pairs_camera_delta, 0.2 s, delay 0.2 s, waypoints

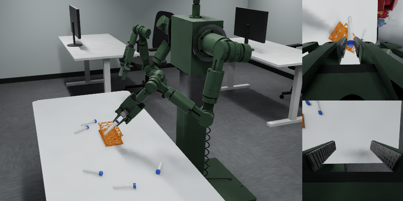R -199 -152 2385, -31 92 23, -31 -32 89, 85. L -176 110 1848, -52 50 69, -68 -73 2, 20. Base. Camera 883, 0 -94 -34

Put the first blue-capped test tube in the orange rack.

R: position x=+0 y=+0 z=+0 | L: position x=-47 y=-34 z=+43 rotation rx=+21.5 ry=-7.5 rz=-23.7 grip=-6 | base forward=+0 left=+0 turn_left=-0.1
